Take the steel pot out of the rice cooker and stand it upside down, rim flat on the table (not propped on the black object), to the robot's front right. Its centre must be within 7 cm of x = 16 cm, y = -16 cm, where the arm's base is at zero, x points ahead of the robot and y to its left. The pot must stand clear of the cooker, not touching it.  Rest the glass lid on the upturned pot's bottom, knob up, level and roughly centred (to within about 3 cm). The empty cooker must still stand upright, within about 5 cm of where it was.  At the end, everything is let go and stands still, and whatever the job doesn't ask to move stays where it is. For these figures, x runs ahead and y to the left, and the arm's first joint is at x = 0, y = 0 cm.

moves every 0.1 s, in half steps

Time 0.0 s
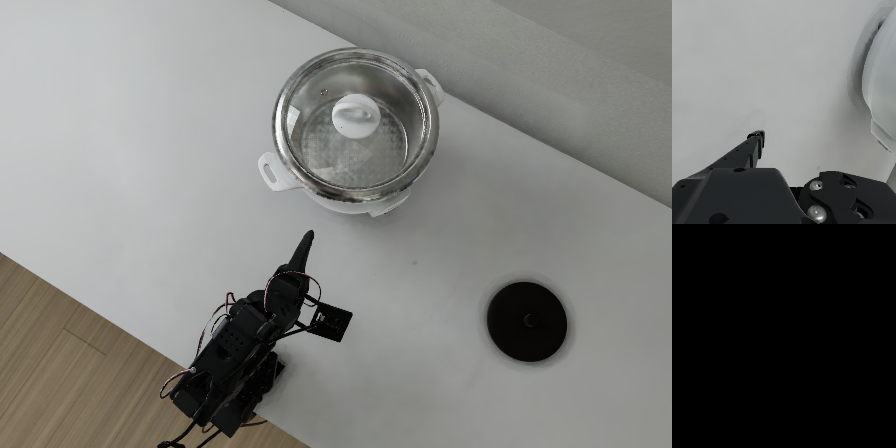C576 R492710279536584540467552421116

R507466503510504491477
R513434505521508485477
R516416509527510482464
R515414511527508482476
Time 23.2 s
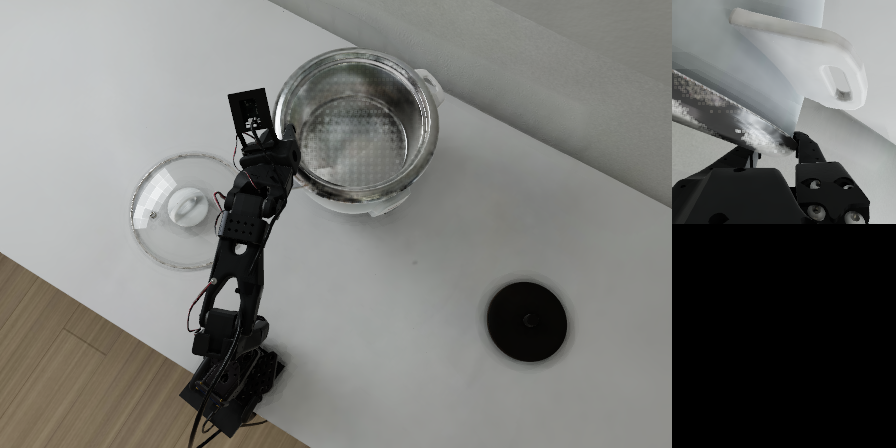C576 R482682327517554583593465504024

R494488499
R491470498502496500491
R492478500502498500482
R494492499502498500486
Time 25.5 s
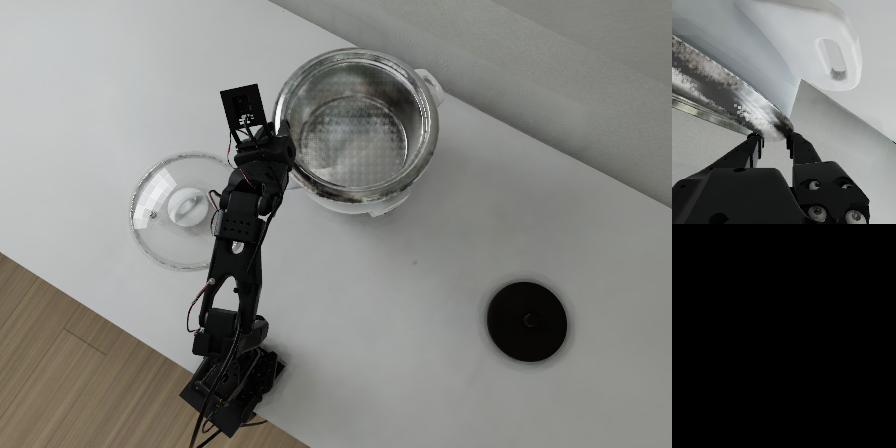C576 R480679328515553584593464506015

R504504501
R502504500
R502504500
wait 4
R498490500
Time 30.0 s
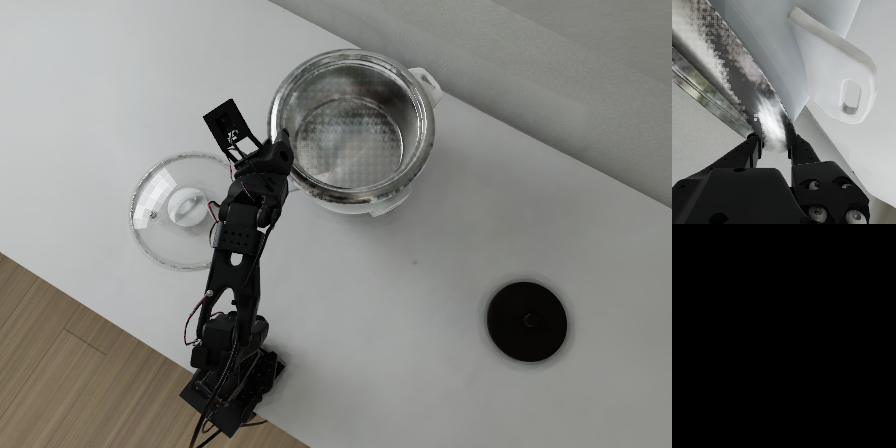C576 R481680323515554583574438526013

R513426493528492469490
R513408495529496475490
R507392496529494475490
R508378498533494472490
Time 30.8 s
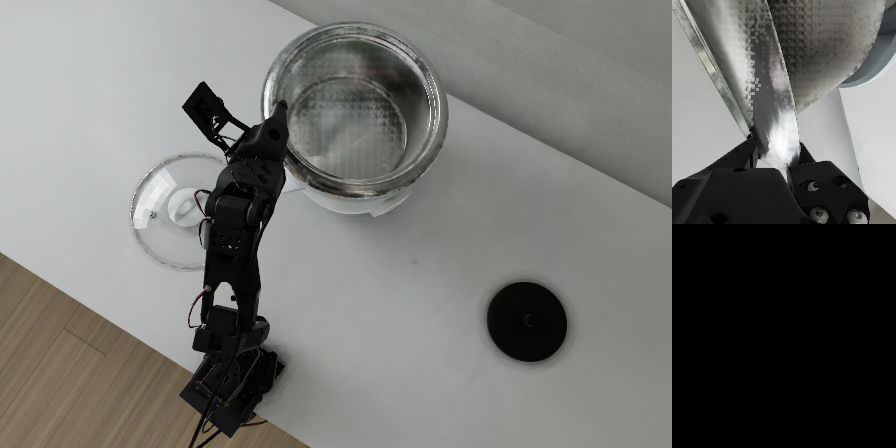C576 R483658323520541589557421524008

R503456493521500491493
R503462493519500492493
R503460493519500492493
R503460493519500492493
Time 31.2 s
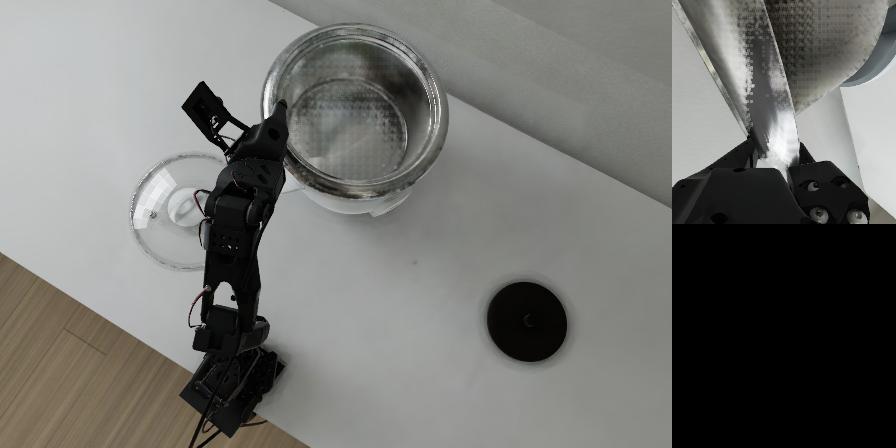C576 R483658323520541589556421524008

R502460491519500492493
R501468494515500494493
R501476496512500497493
R501480496510500498493
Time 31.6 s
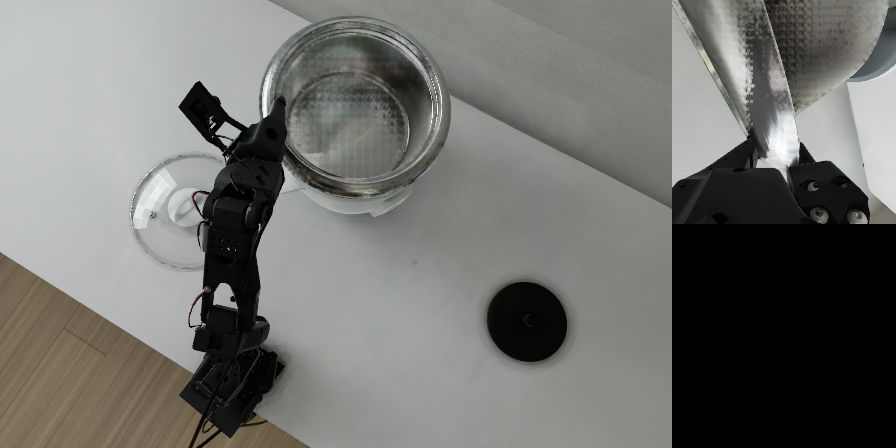C576 R483655323520537591554419521008

R501486496508500498493
R502494498
hold
R500504502
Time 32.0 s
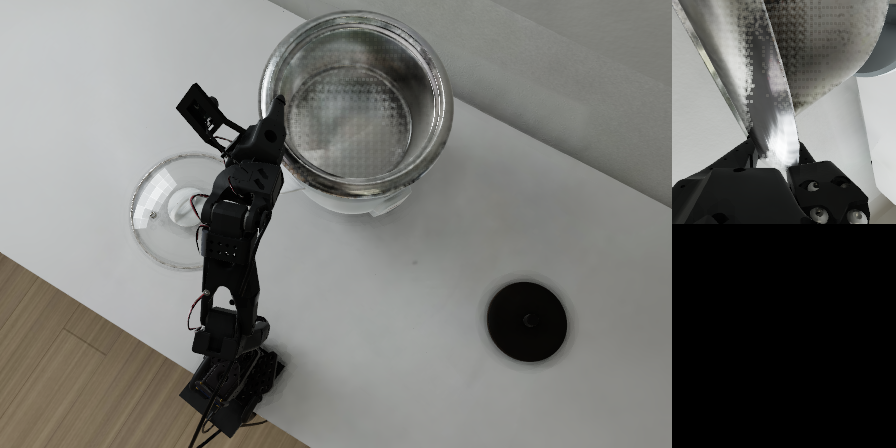C576 R483653322521533592554417518008

hold
R529500491498514500493
R559498480498526500493
R563498479498528500493
R552498478500524500493
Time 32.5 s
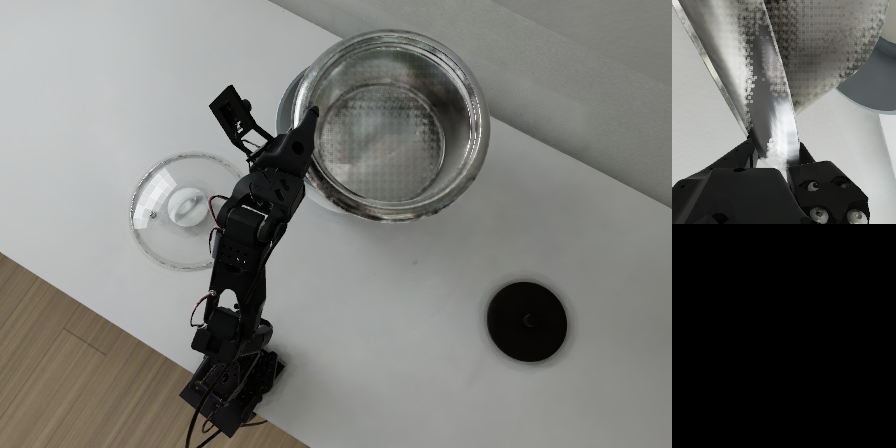C576 R494652318536532587555417508008

R555500473498526500493
R555502473498526502493
R551504470499526504493
R552504468497528505493
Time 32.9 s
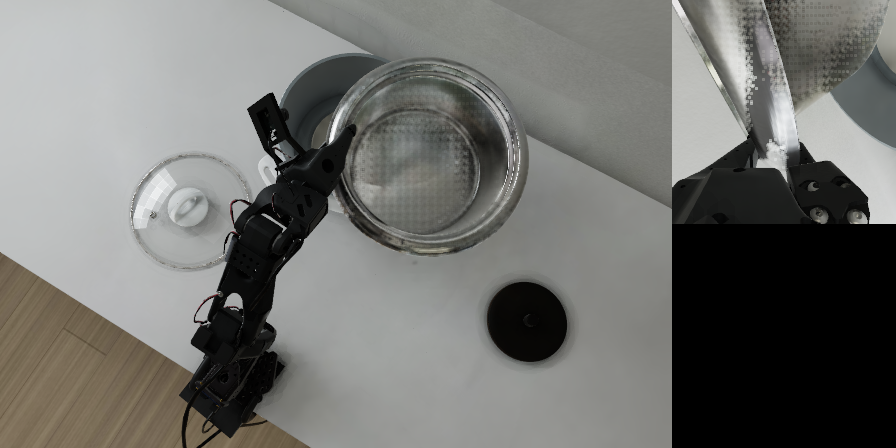C576 R506651312553532579555416497008

R548504469497526505493
R546506467500528510493
R548510460502532516493
R535510472501524514493
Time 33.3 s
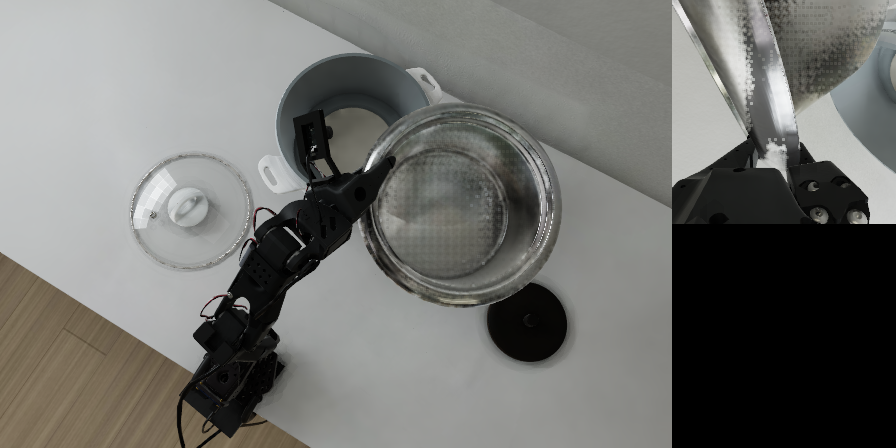C576 R516652303567535566557419485008

R529510475504522516493
R534510468506528519493
R540514458509534523493
R538514459512534524493
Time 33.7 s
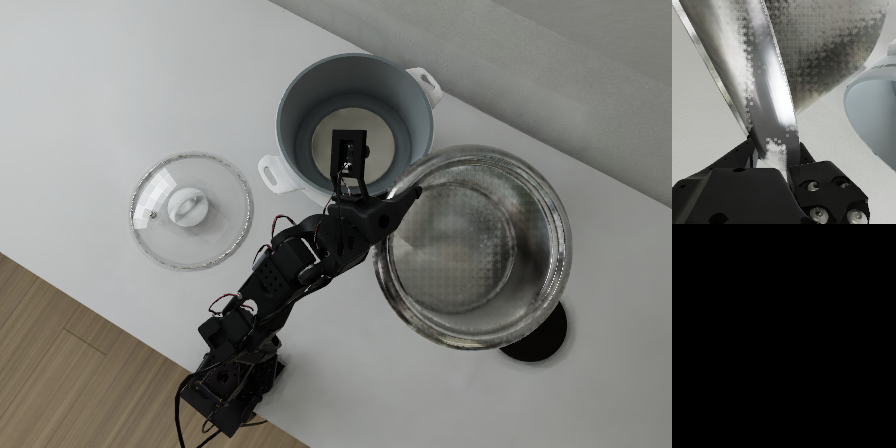C576 R523653296575539553561427469008

R529514465514530524493
R527514465517530521493
R524514470519530520493
R522516472521528522493
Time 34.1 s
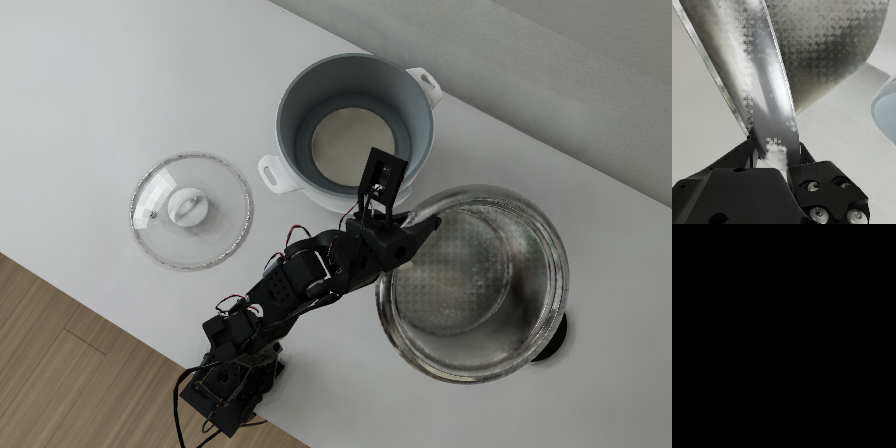C576 R528653288581541542559440446008

R521518475521528522493
R521520477522528524493
R520522479524526523493
R518518480525526521493
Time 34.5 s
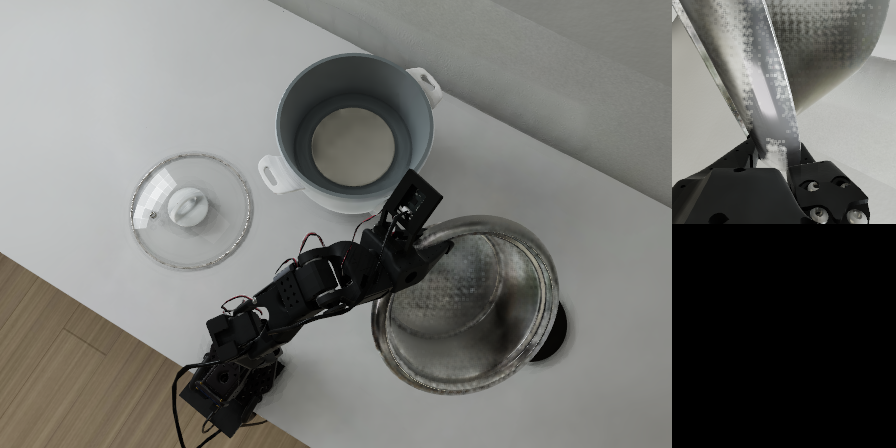C576 R532656283583545534553458426008

R517516478527526519493
R516516480528526516493
R516518480528526516493
R516514478528526516493
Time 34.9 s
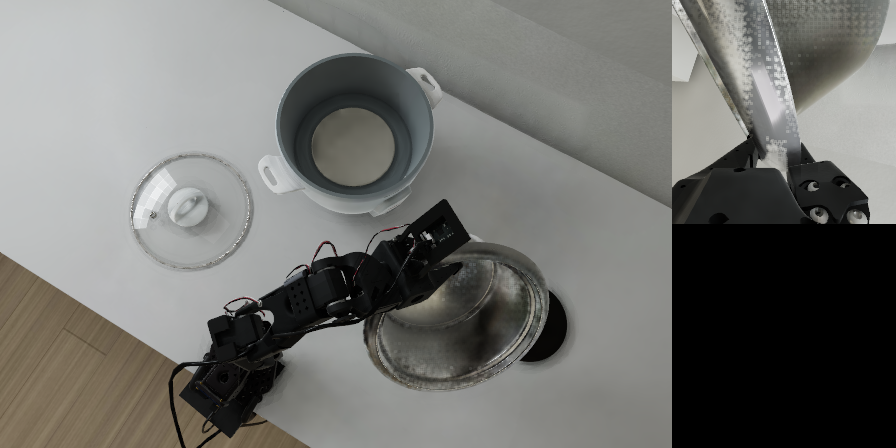C576 R536658278584548526540478411008

R517508478529526512493
R519512477531526509493
R524516480530526507493
R524518478532526507493
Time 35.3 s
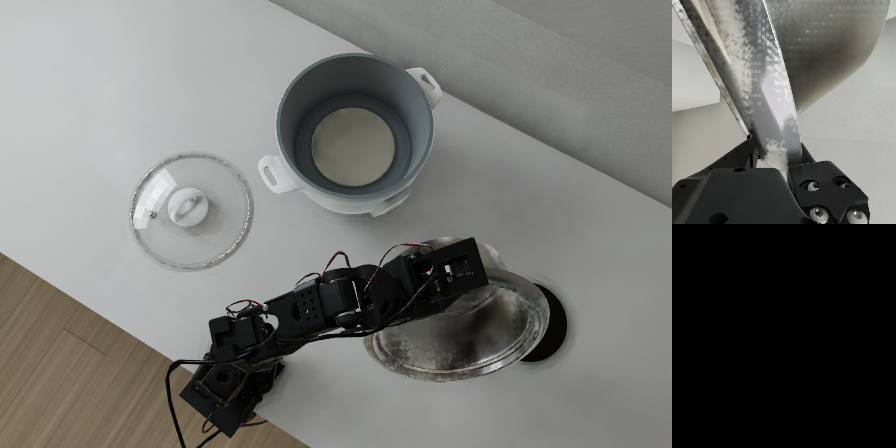C576 R539659274586547521525496403008

R526512480535524500493
R526514480534524498493
R522512479534522496493
R516510480534520496493
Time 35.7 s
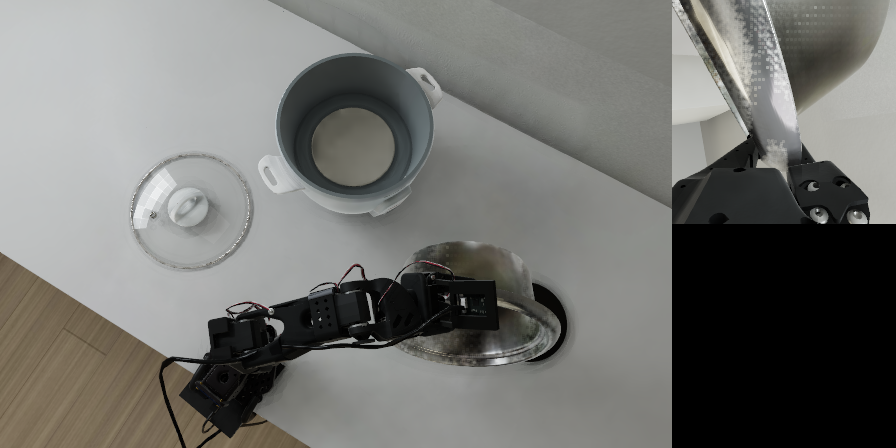C576 R545662269591539515507521403008

R509508488522512499493
R506508490520510498493
R506506488528512496493
R506506488526512496493
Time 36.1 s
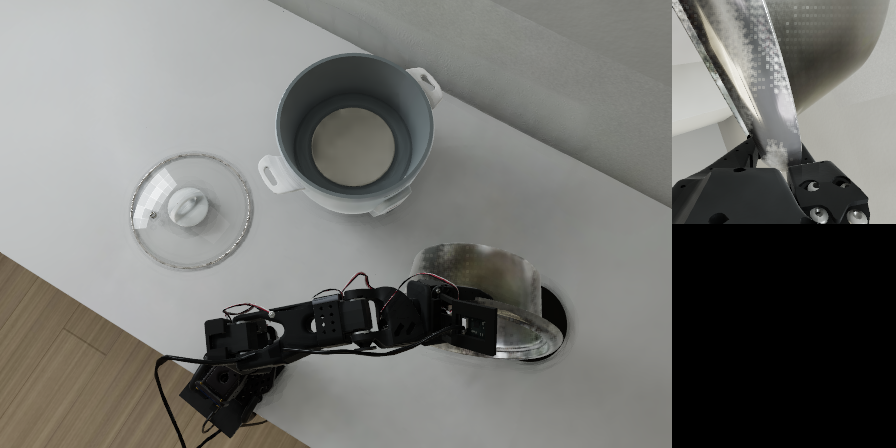C576 R547663267593534513501534406008

R503504493516508498493
R503504493518508496493
R504504491525510492493
R506506490527510494493
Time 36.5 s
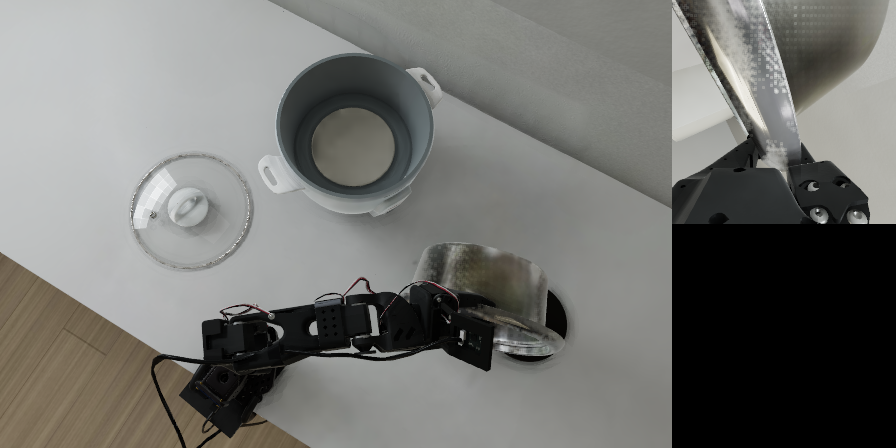C576 R548665266595530512498543410008

R503504493520508496493
R499500496512504497493
R500496498508502500493
R500494498506502499493
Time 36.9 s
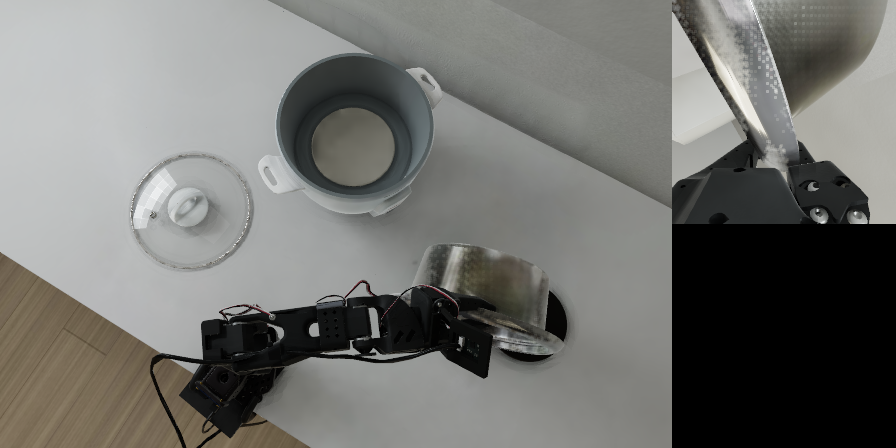C576 R549666265595528511496549413008

R498494500506502499493
R498494500506502499493
R500494500
hold
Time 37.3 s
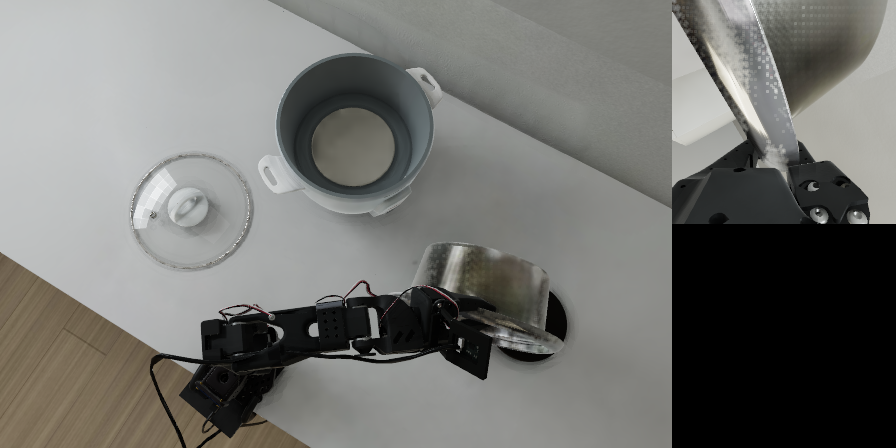C576 R549666265595528511495550414008

hold
hold
hold
hold
hold
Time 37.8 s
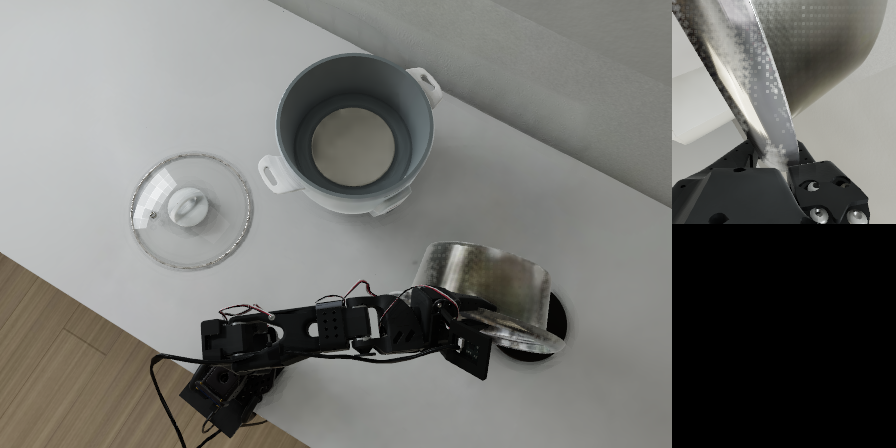C576 R549665265596527511496551414008

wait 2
R496516491504504501493
R494530483510508500493
R490538474512512499493
R487536468514514499493
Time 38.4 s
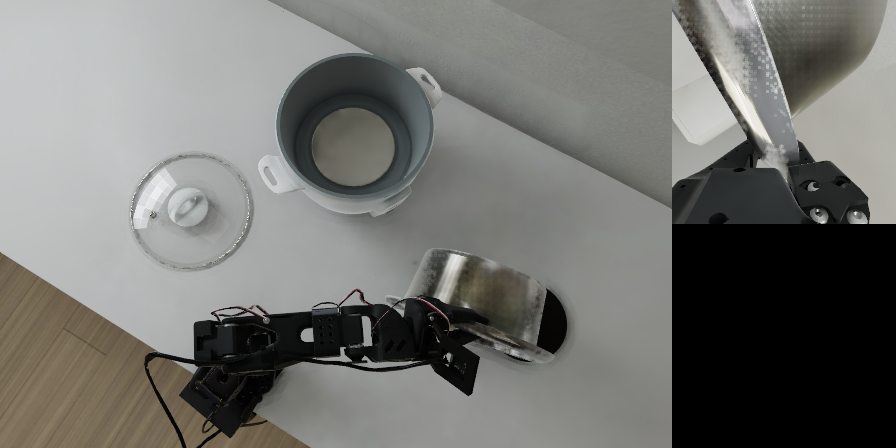C576 R547670261597525507491558419008

R479524462521516493493
R474520457526520490493
R467526456526520490493
R465530457525520492493
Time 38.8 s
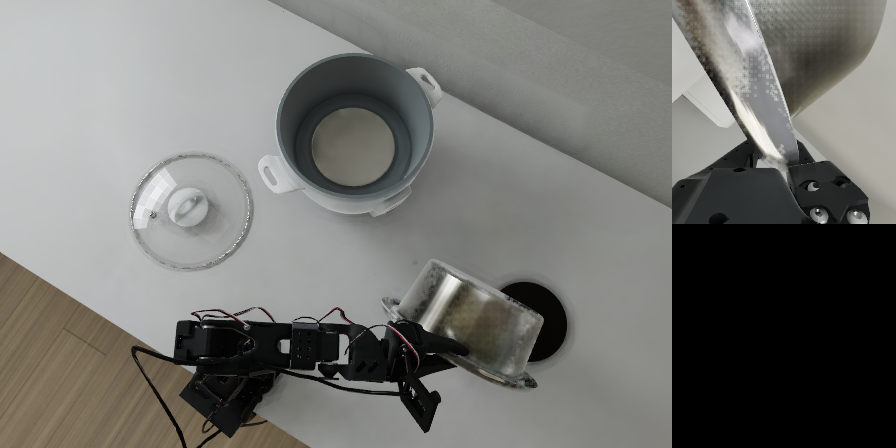C576 R541671251599514496487573433008

R464534459527520492493
R461540462527518494493
R462542470529516500514
R466542475531514503500
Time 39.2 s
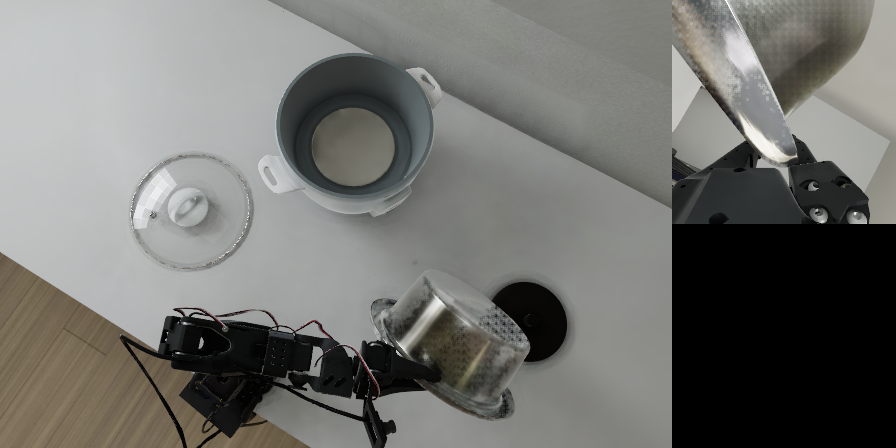C576 R533672244599503485491588453014

R468550478533512509511
R471566480535512521500
R477568487535510527507
R481572488536510533506
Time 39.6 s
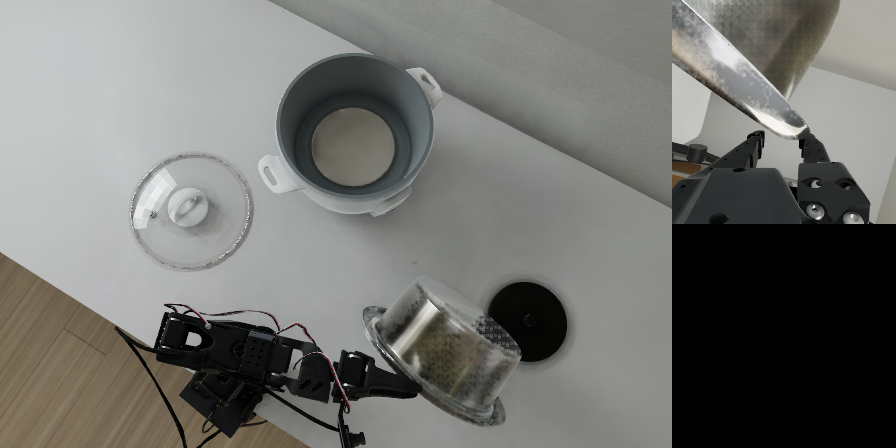C576 R526674240598503478491597477025

R481574488537510535512
R479572488535512535509
R477576489533512536519
R475578487533514536515
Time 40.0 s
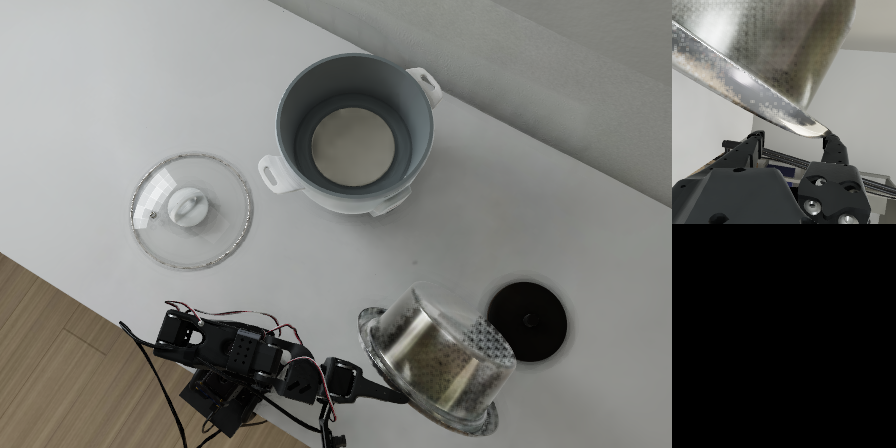C576 R522681237594520473480598502043

R475580487532516540527
R475580487528516541520
R475582489526514543532
R475586491525514548523
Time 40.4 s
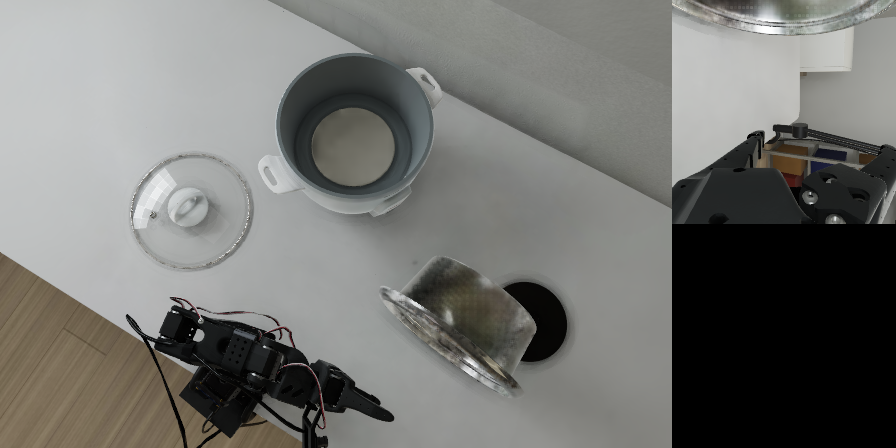C576 R517689235586539468466592522079

R473588492523512548537
R472594494524512550527
R472596496523510548521
R470594496523510546508
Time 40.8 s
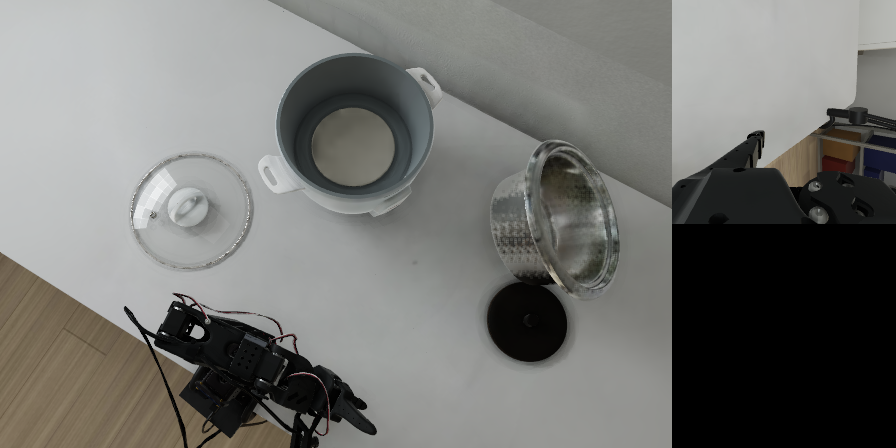C576 R514702232572561468450578537113

R471588500520508545500
R470582503520506543500
R468576503520506541500
R468568505517506537500
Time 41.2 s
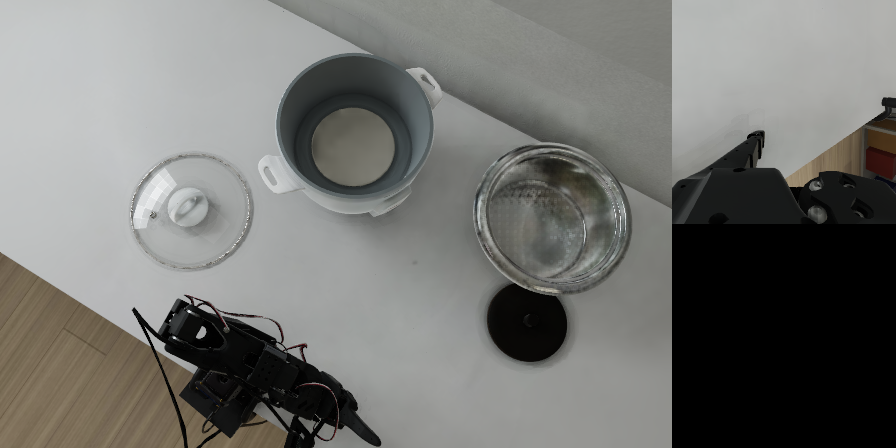C576 R512713230557576470439564547115

R473552508513502530500
R470540503512506524500
R467534497511510522500
R469532501511508522500
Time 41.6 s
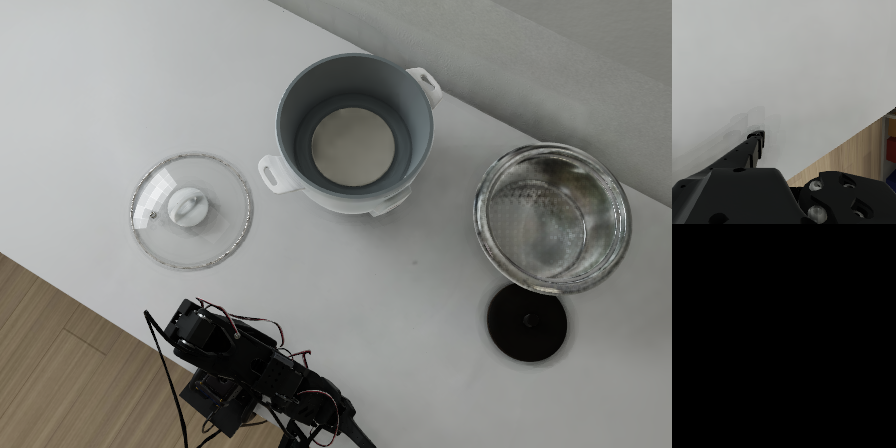C576 R510715228552580469439559553115

R470532505511506520500
R468530503511506520500
R466530504511508520500
R468530505513508520500
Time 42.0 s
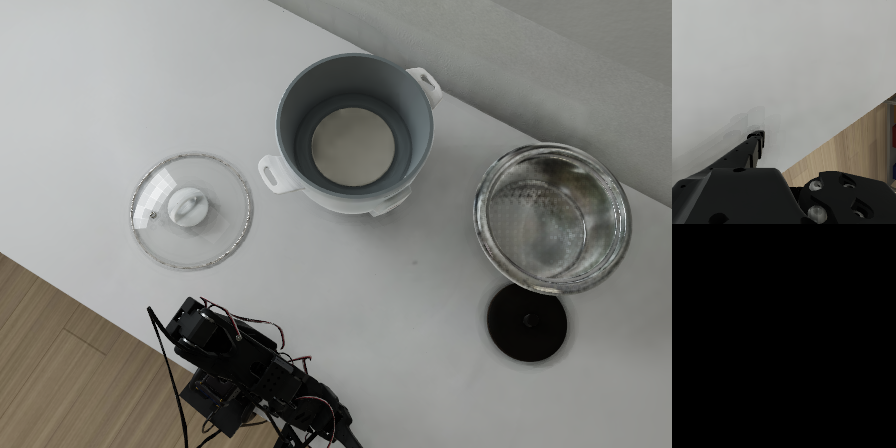C576 R508715226549581467443559557115

R471530507513504520500
R474530512511500520500
R475530516510498518500
R477530516510498518500
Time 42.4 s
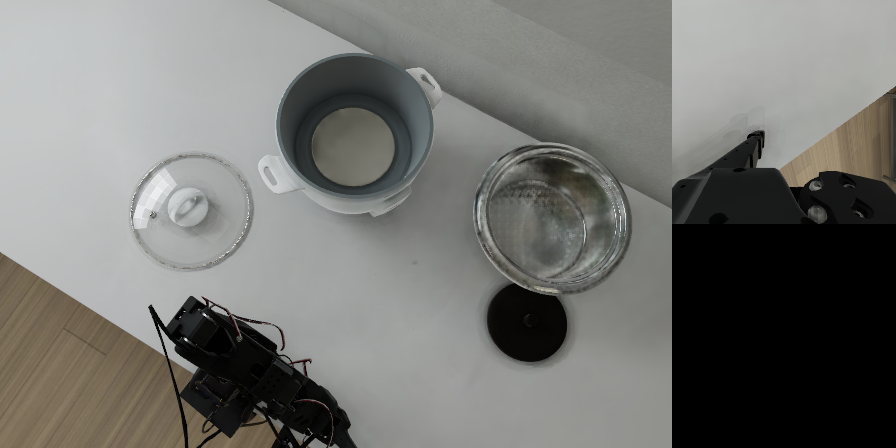C576 R508715225548581466444558559115

R477530517511498520500
R475530518510498518500
R477530517510498518500
R484522512507498513500
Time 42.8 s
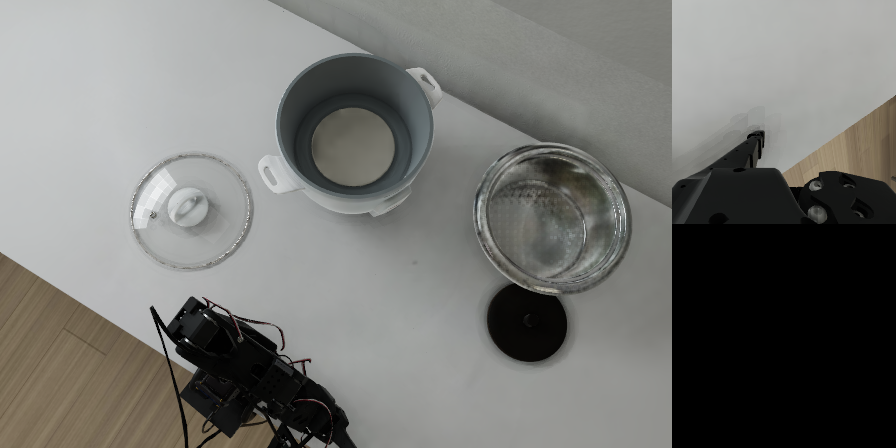C576 R506717226545584468442554561115

R489512507504498507500
R495506505
R497504503
R498502502
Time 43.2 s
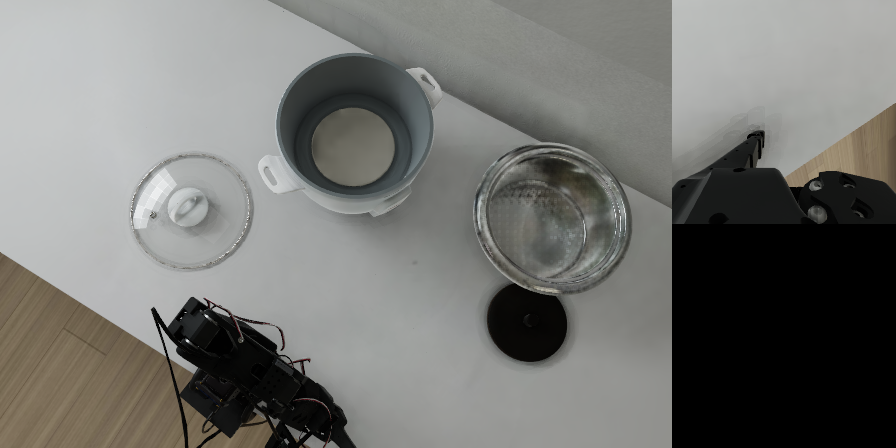C576 R505718226543585469441552561115

hold
hold
hold
R514464507495488497481
R530426516492478494481
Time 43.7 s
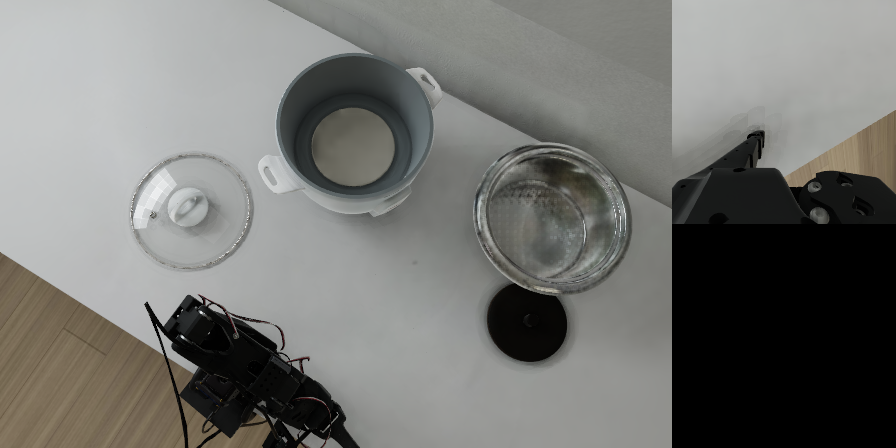C576 R506715228542586472437550559104

R549412518486470485470
R549426524486468485481
R550442532491468486477
R552456537491466488485
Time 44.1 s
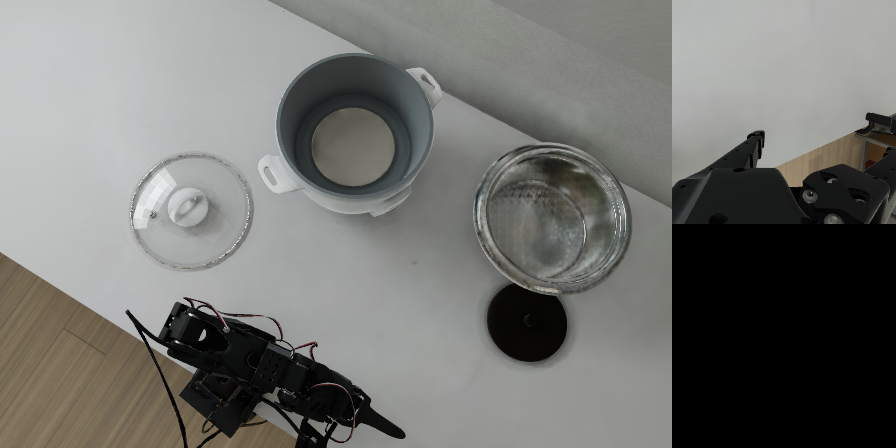C576 R516700234557579476431561539073

R547468543494466491481
R548470547494466491488
R529482528496480493493
R529482530498480492490
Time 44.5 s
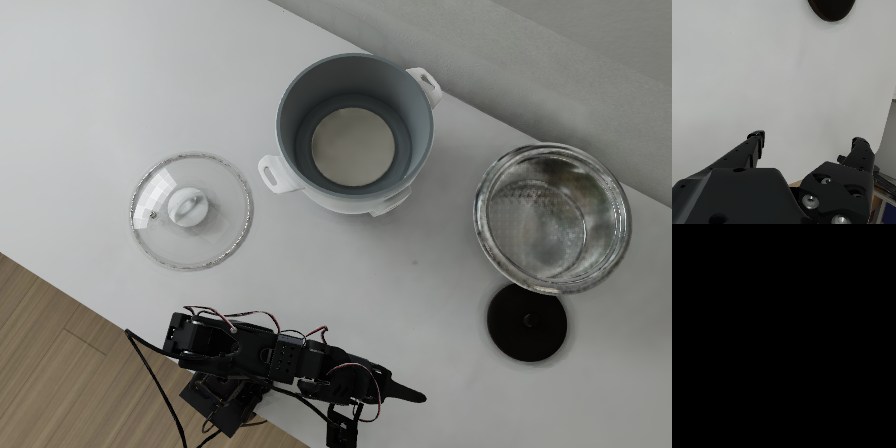C576 R523697241562577485427563524058

R540478548496470491491
R531482536496478491494
R527486537498480492492
R537484555498472490493
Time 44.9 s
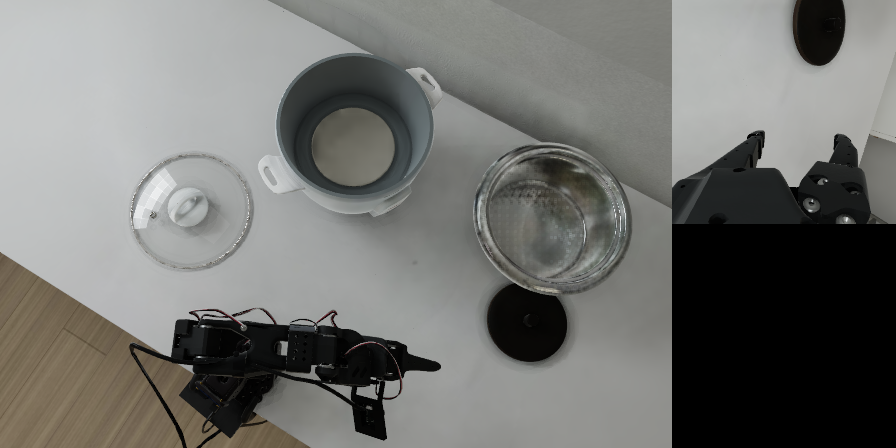C576 R530694250567574496426567508045

R531486544498478490500
R528490543500480492500
R536492558500474490500
R530492553500478490500
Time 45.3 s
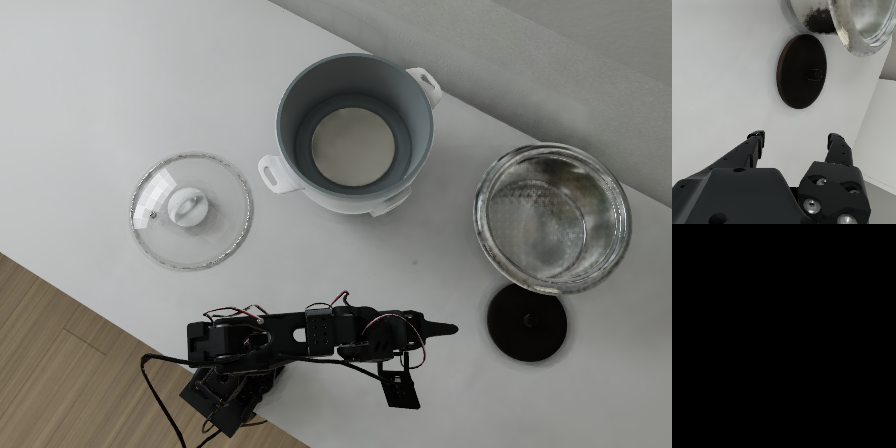C576 R536693260570571506429571496043

R530494551500480492500
R536494559500476492500
R528496553500480492500
R528496551502482491495
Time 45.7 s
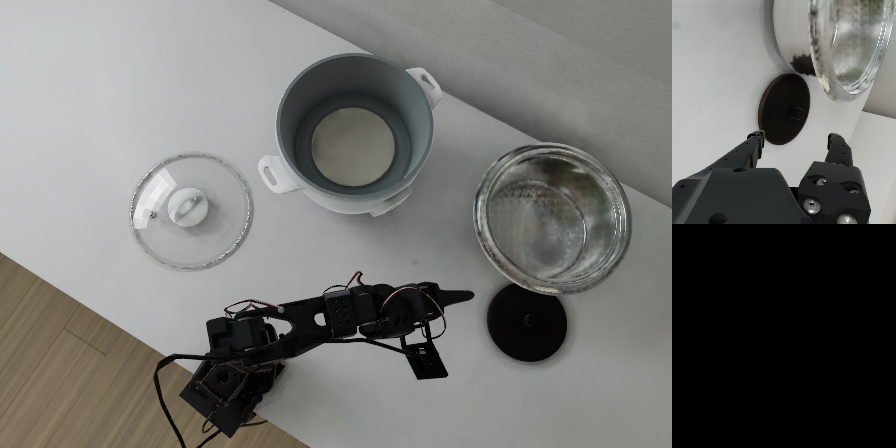C576 R542693271571568516433573486042

R531498555500482492495
R528496551500484492500
R517494529501490494500
R514496524501492496500
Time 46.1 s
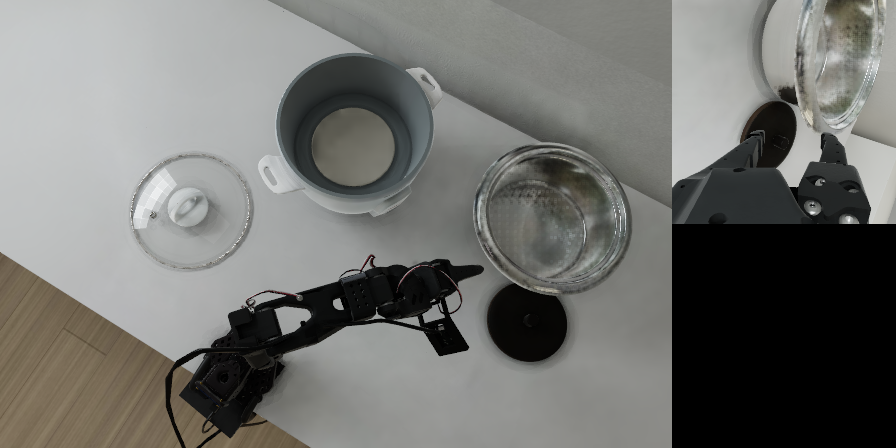C576 R547693279572566522437575480038

R515498529503492495500
R513498530503492495500
R512498524503494495500
R509498521501494496500
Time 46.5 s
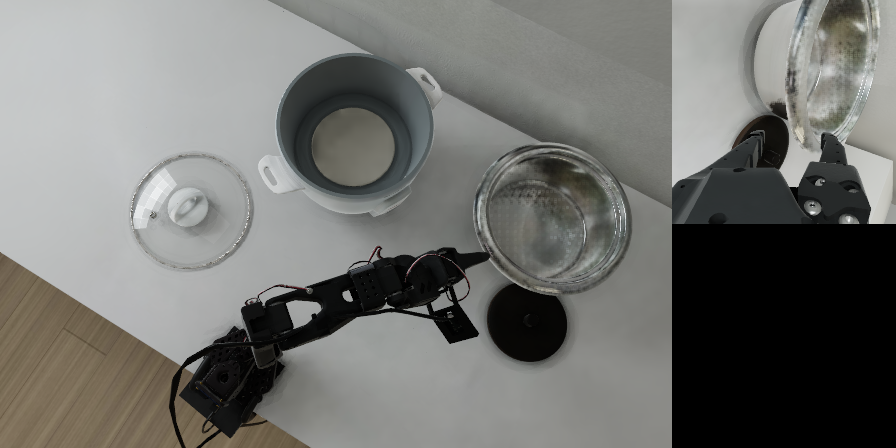C576 R549694283571565525439576477038

R508498519501494496500
R508496519501496496500
R508496519501496496500
R508496519501496496500
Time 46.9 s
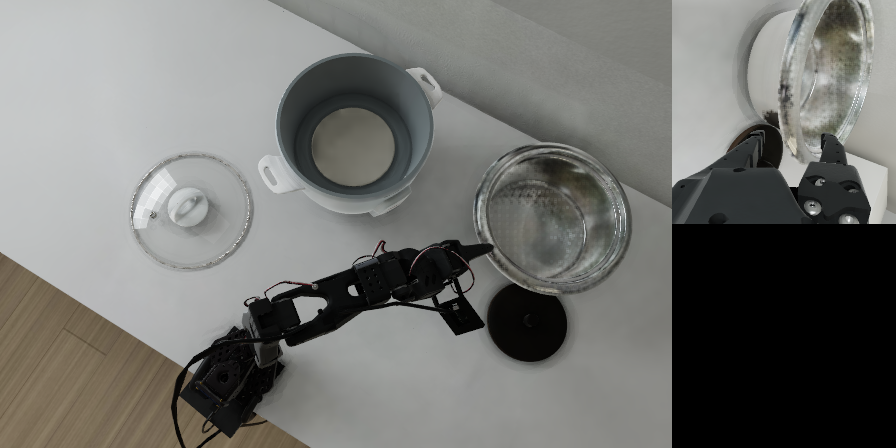C576 R550694286572564527440577476038

R505498513
R502498508
R501498504
R501498504
R501498504
R501498504
R501498504
R501498504
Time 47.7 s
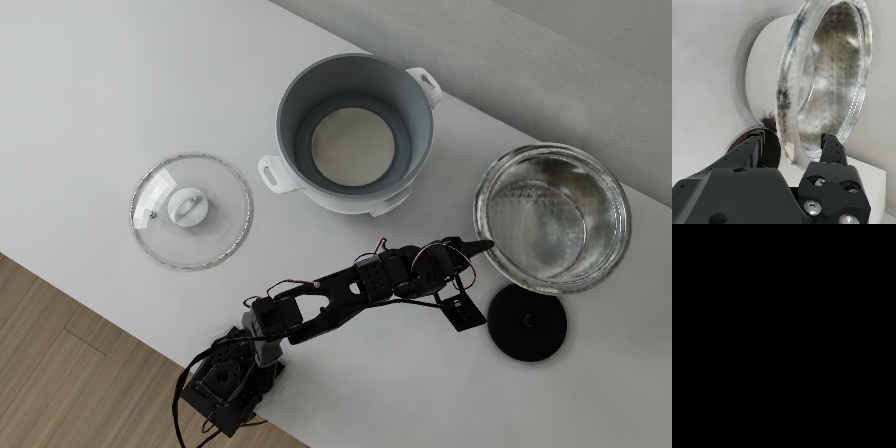C576 R551694287572564528441577476038

hold
hold
hold
R512512508
R524522515500498500500
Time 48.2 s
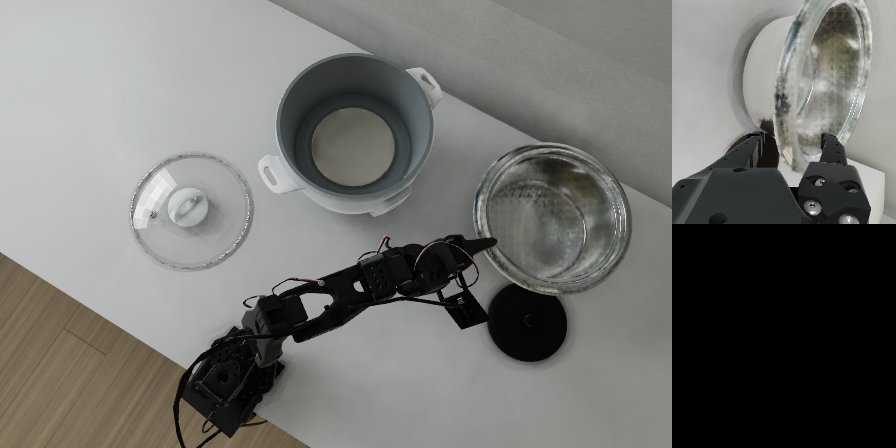C576 R553696288571564528441577475038

R516514509
R516506507
R521512510
R514512507
